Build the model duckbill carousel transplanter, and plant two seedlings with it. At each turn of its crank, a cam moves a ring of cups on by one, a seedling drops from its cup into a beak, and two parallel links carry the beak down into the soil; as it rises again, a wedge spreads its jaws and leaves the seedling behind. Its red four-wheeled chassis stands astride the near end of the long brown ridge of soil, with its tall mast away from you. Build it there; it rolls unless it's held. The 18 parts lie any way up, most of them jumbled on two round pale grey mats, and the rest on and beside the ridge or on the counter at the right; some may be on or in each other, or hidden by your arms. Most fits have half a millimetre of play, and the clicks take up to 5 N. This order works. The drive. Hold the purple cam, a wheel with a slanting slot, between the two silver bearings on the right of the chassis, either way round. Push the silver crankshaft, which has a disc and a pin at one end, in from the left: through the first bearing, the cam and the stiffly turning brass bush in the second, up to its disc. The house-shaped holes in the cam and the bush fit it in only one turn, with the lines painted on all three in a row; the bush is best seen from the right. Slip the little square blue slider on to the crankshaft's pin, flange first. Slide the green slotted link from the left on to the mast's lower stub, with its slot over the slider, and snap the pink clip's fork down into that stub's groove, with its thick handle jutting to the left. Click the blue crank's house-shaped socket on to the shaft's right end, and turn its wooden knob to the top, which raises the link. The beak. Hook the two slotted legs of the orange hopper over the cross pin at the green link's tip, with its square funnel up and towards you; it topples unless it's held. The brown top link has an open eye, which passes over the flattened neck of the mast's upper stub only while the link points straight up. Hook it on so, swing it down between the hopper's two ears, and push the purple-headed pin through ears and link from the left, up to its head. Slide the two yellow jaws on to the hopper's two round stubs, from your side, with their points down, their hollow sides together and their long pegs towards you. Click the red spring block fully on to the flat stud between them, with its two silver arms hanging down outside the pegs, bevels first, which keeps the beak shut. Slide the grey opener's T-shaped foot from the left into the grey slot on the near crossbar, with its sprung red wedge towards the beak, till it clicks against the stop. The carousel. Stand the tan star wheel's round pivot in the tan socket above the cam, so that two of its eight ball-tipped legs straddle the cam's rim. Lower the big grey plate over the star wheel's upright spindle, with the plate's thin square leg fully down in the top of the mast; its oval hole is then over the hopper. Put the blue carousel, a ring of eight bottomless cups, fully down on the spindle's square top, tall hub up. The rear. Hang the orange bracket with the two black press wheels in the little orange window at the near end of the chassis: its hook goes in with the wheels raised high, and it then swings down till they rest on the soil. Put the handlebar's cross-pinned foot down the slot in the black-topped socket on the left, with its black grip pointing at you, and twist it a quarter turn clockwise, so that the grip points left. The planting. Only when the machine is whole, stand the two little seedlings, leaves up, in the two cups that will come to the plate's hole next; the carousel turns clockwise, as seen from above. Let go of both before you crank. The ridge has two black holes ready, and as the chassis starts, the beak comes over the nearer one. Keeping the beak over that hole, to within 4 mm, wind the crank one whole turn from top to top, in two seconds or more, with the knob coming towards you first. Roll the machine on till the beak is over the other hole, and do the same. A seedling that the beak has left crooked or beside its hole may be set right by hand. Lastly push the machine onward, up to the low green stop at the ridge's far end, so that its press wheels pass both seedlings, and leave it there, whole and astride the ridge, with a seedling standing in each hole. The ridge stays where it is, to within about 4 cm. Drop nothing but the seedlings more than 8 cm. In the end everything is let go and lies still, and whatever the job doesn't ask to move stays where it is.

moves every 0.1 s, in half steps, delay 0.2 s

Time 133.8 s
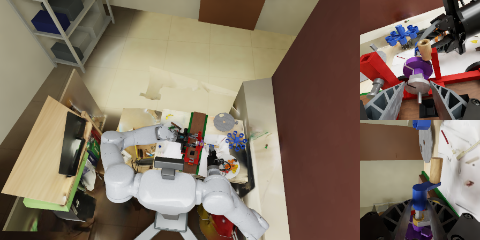C561 R556818381498521598497598479019e589763261 L534819384588548498482528406037e417750353

R498500501
R496500500
R494500501
R492500501
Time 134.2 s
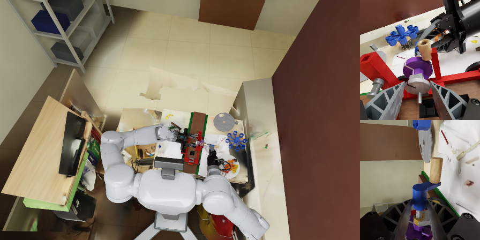C561 R556818380498521598497598479019e589762261 L534819384588548498482528406037e417750353

R493500503
R492498501
R490498502
R488498503
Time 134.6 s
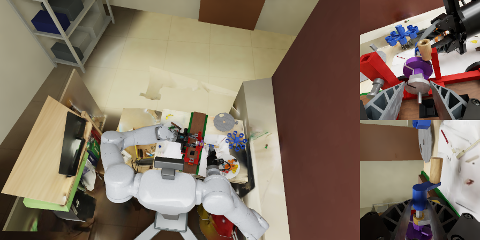C561 R555818381499522598497598478019e589763261 L534819384588548498482528406037e417750353

R487498501
R487498501
R487498501
R487498501 L500500504
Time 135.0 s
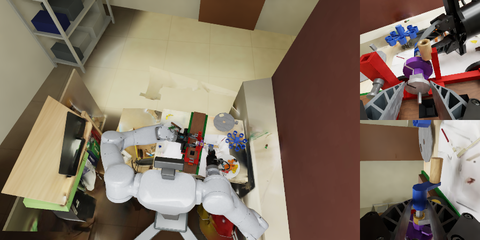C561 R555818381499522598497598478019e588763261 L534819384588548497482528406037e417750353

R487500501 L500500504
R487500501 L500500504
R487498501 L500500504
R487500501 L500500504
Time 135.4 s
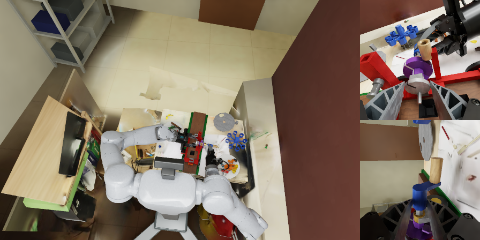C561 R553818381499522598497598478019e588764261 L534819384588548497482528406037e417750353

R487500499 L500500504
R487498499 L500500504
R487500501 L500500504
R485500500 L500500504
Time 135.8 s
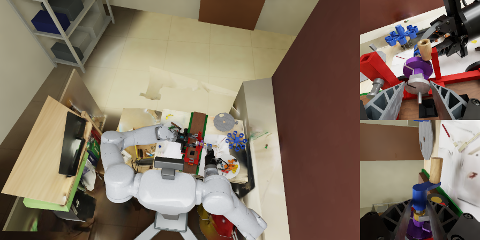C561 R553818381499521598497598479019e587764261 L534819384588548497482528406037e417750353

R487498499 L500500504
R489500500 L500500504
R487500501 L500500504
R485498500 L500500504
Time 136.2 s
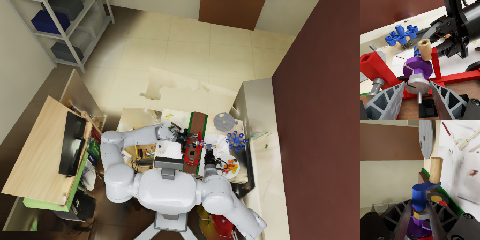C561 R552818382499522598497598478019e587765262 L534819384588548497482528406037e417750353

R489498500 L500500504
R491500500 L500500504
R491500500 L500500504
R491500500 L500500504
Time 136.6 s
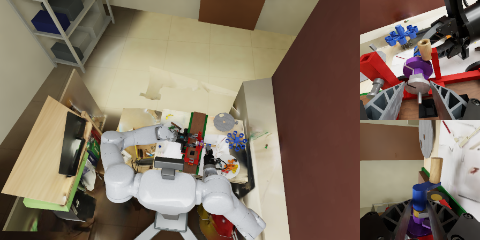C561 R551818382499522598497598478019e587765262 L534819384588548497482528406037e417750353

R491500500 L500500504
R493498499 L500500504
R496498500 L500500504
R496498500 L500500504
R496498500 L500500504
R496498500500498500514 L500500504502498499514
R496498500500498500513 L500500504502498499513
R497500499500500500510 L500500504502498499511
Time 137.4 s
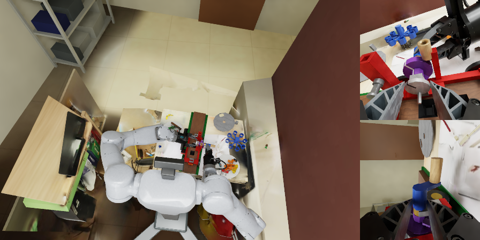C561 R550818382499522598497598478020e587765262 L534819384588548497482528406037e417750353

R504502500 L494502511
L493502510
L495502509
L496502506
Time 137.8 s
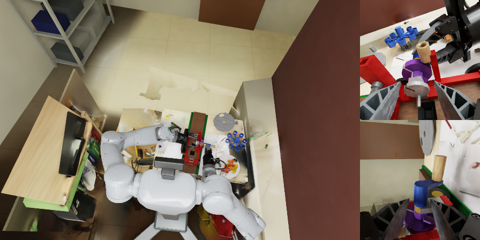C561 R549818382498521598497598479030e587765262 L534818383588547497482529406048e417750353

L497500503
hold
R509498491 L490496502
R518498486 L478494501
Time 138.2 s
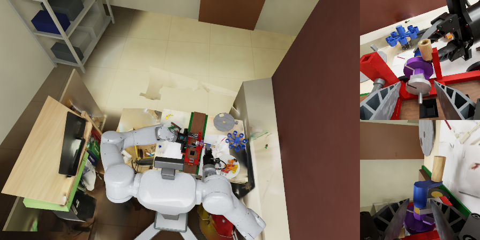C561 R549818382498522598497598478030e587765262 L534819384588547498483529406048e416750353

R521496479 L472492502498502501500
R521496479 L472490502
R517496484 L481490502
R517498484496498502500 L491486500506504499500
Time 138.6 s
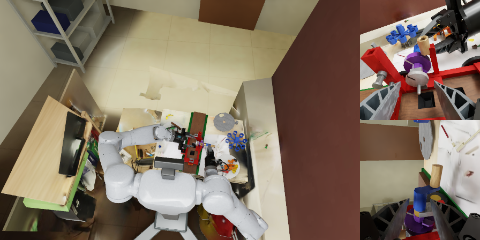C561 R553817379499522598497598478030e588763260 L529818384588548497482528406048e414749352

R519498483493496503500 L498480496512510501500
R522496481491494504500 L498478496512510501500
R521496484493494503500 L498482495510510502500
R514500492491494504500 L509486491510510502500
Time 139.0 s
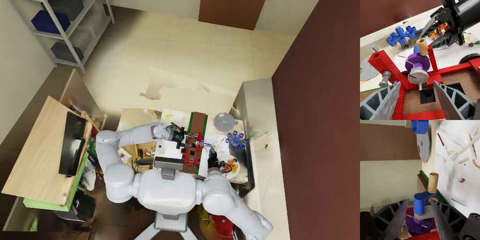C561 R557817376497525597495597475030e592758259 L527815385587548497478533408048e412747352

R505502498487492506500 L522486490512510501500
R503500503487492506500 L527484488513512501500
R504500505487492506500e515478504 L529484487513512501500
R503500503490492507500 L526486490512510501500
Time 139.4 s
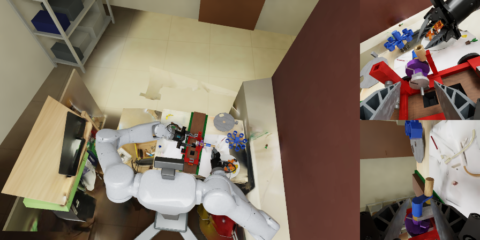C561 R559818374492532594493594467030e597752259 L529813384586550495472540413048e412745354

R506500504484490509500 L522484486514514502487
R506504504477488512500 L518478486521520502487
R507496506484488507500 L516480486518518501492
R507498506480486509500 L511480484521520502500
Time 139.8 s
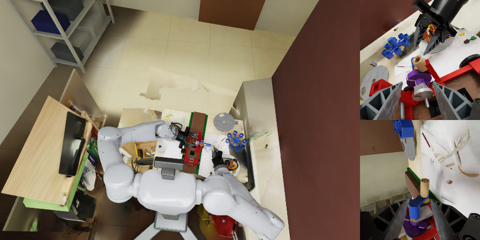C561 R560819375484542589488589456030e600747261 L533810382585552493463549421040e415743356

R509504505472484515500 L504480479526526504500
R514500511473482512500 L501478478526528504500
R516502512473482512500e509490520 L499482478526528504500
R512496512485490507500e495512498 L497488479526528504500
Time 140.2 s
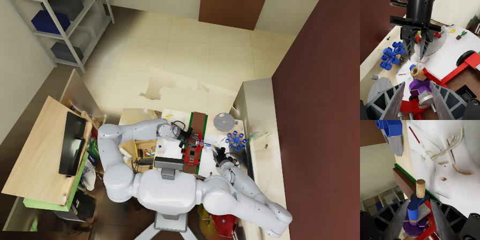C561 R561820375470555578485578439030e605740266 L534806379582556489451560437036e415740358

R508490512 L495490480526528504500
R497496503 L493494479527530506500
L490496478525530506500
Re485524481 L487500480524530505500
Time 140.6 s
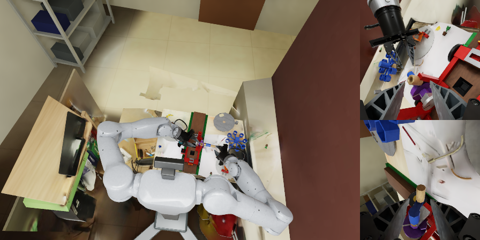C561 R563820377464561570486571431030e606740267 L533804376578561484438568461036e416735359

Re480530476 L485502481524530505500
L481504482523530507500
L479504483521530508500
L476506485521530508500
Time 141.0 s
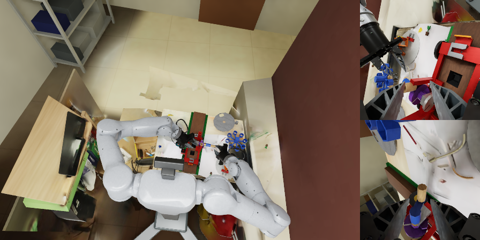C561 R563820377463561570486571431030e604743265 L530805372571568479430570488036e416732360

Re483524481 L476508485520530506500
Re479528479 L484504489511520506500
L482504495510516507500
L477506493514522507500
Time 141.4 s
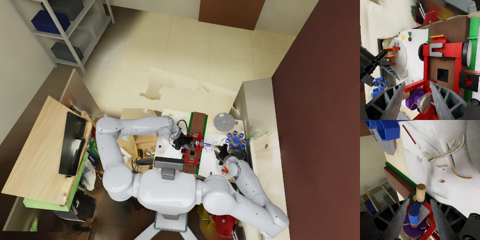C561 R563820377463561570486571431030e603744264 L525806370563574476426566513036e416729361

L479506492513520505500
Re485518487 L478506495511518506500
Re483520486 L472508497512520508500
L472506497512520508500
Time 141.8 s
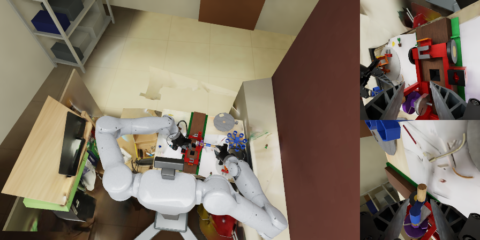C561 R563820377463561570486571431030e602746263 L521807369556579475426561529036e416727362

L472506497512520508500
L473506499512520508500
L471506500510518507500
Re487516490 L479504498507514506500
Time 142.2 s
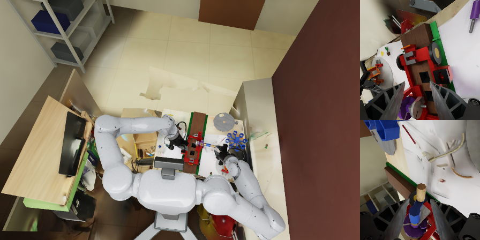C561 R563820377463561570486571431030e600748262 L515809369547585475429553545036e416725362

Re486516489 L478504501507512506500e503478503
L475506503510516507500e504472505
L470506502510518508500
L476506500508516507500
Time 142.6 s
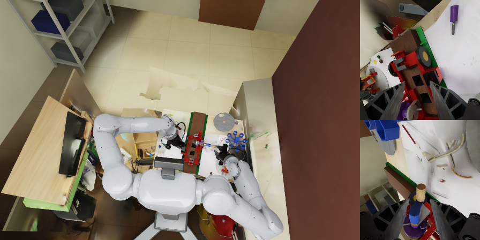C561 R563820377463561570486571431030e599750261 L510810369541588476432547556036e415722362

L477506502508514507500
L473506503508514507500e506472504
L473506503508514507500e509466505
Re490512493 L471506509509516509500
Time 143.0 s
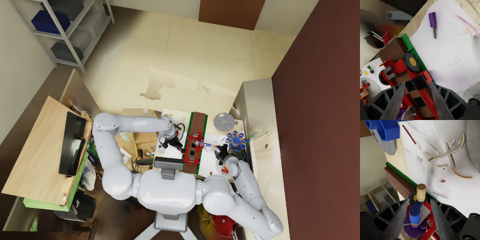C561 R563820377463561570486571431030e598750260 L505812370533591477436540566036e416719362

Re490512492 L481504502505512506500
L484504503505508506500
L478506505508512507500e515468504
L474508505508514507500e518460505
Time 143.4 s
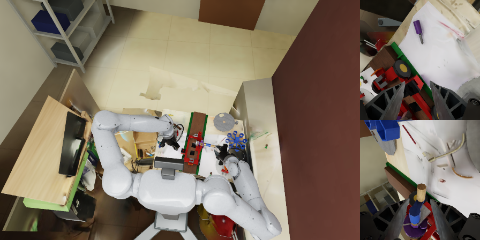C561 R563820377463561570486571431030e597751260 L500813371527594479440533573036e416715363

L469508509509514509500
L475506507506512508500
L478506505503512507500e520472504
L476508506506512508500e524464505
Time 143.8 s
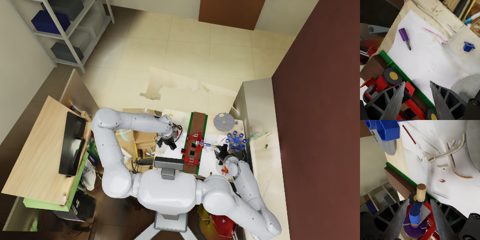C561 R563820377463561570486571431030e597751260 L494815373520596483446526580036e419709363

L472508515509512511500
L474508510506512508500
Re491508495 L475510507506512508500
Re491510495 L483506506504506505500e525468502
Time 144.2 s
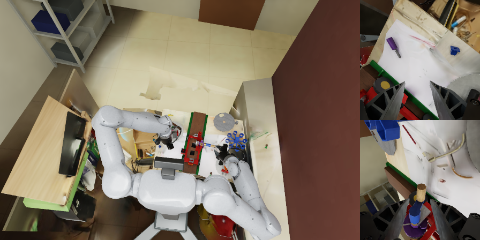C561 R563820377463561570486571431030e597752259 L489816375513598485451519585036e422705364

L485506505502506505500e534462502
L474508511507510510500
L473510514507510510500
L476510511506510508500
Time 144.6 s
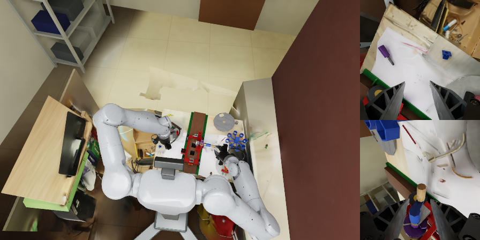C561 R563820377463561570486571431030e596753259 L485818376508599488456515588036e425701364

L478510510505508506500e527478501
L480508509502508505500e531474501
L482504508503508507500
L486506508504504505500
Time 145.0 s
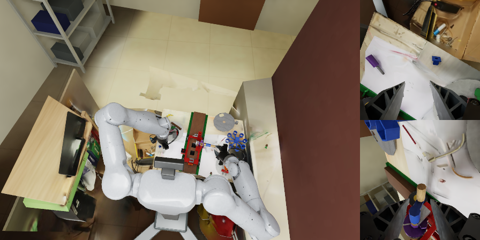C561 R563820377463561570486571431030e596753259 L481820378503600491461510592036e428699364

L488506508504504505500
L487506506502506505500e522488501
L487506506502506505500e526486499
L486506508504504505500
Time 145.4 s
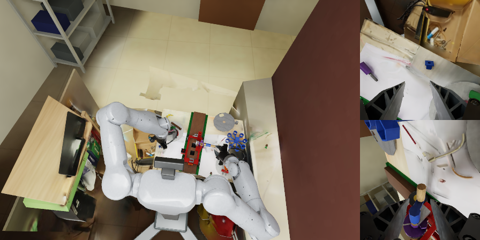C561 R563820377463561570486571431030e596753259 L478821380499600493464506593036e430697364

L490504507503504503500
L491504504
L493504503502504504500
L493504503e520490500
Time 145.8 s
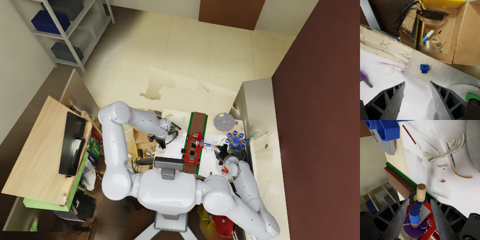C561 R563820377463561570486571431030e596753259 L476822381497600495467503594036e433695364

L495504502e520490500
L492502506502502504500
L494502505
L495502502503502501500
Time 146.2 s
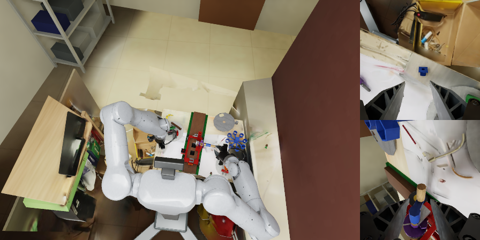C561 R563820377463561570486571431030e596753259 L475823382495600496468502595036e435695365

L495502502503504501500
L494502501
Re494506496 L495502502501502502500
Re494506496 L495502502e513496501
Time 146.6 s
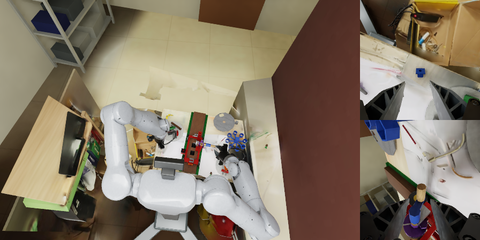C561 R563820377463561570486571431030e596753259 L474823382494600497470501595036e436694365

L495502502502502504500
L493502503
L495502504
L495502504501502502500
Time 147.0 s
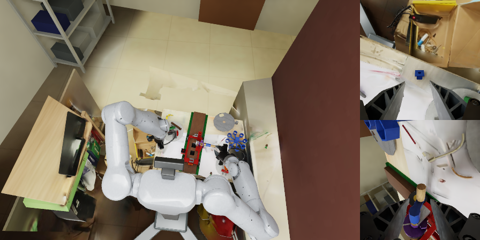C561 R563820377463561570486571431030e595754258 L473824383493600498471500596036e437694365

L496502502
hold
hold
hold
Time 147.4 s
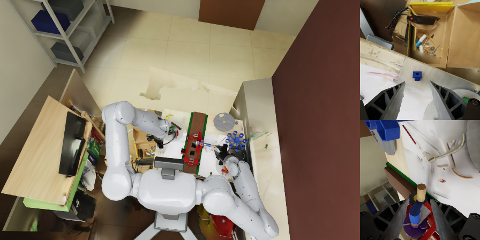C561 R563820377463561570486571431030e595754259 L472824383492600499472499596036e438694365

hold
R497504503
R494508507
R495512509
R497512508
R497512508
R496510506
